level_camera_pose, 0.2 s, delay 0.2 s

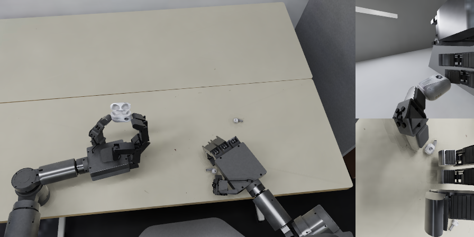R 118 871 309, -23 97 12, 3 13 -99, 28, tips -60 -72 132, -64 -106 129, -41 -123 128, -6 -90 64. L -151 697 378, 0 -81 58, 99 -9 -12, 44, tips -57 84 127, -68 144 128, -37 150 126, -11 105 32. Camera 887, 0 88 48, 100 0 0
R530718327477597512503513401028t500500500i500500500m500500500r500500500 L462674345500419558599491488044t500500500i500500500m500500500r500500500

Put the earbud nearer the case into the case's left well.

R530718327477597512503513401030 L462674345500419558599492488042
